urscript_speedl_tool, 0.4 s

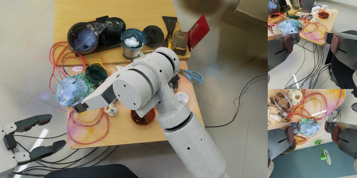R -99 706 291, -45 88 17, -62 -17 -77, 101. L -210 749 167, 69 55 47, 56 0 -83, 102. Base. Camera 813, 11 90 43, 99 -12 0

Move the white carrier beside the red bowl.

speedl(in_tool([0.000, 0.000, 0.000, 0.00, 0.00, 0.00]), a=5) # right
rq_move(0) # right
speedl(in_tool([0.000, 0.000, 0.000, 0.00, 0.00, 0.00]), a=5) # left
rq_move(0) # left
set_base([-0.018, -0.005, 0.000])
